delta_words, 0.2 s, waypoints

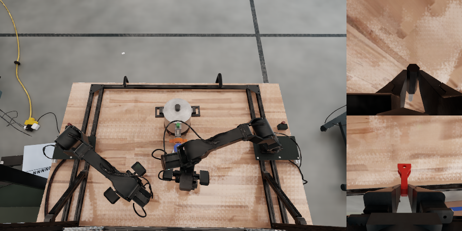R 42 916 118, -6 86 -50, 99 0 -12, 11. L -224 952 149, -25 94 22, -69 -1 -72, 12. Camera 1017, -1 89 45, 100 1 0

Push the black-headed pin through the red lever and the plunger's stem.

R left 11 up 41 away 24 tipaway 2 cw 13 tipright 1 close 11 L right 14 up 5 away 10 tipnear 2 cw 14 tipright 1 close 12
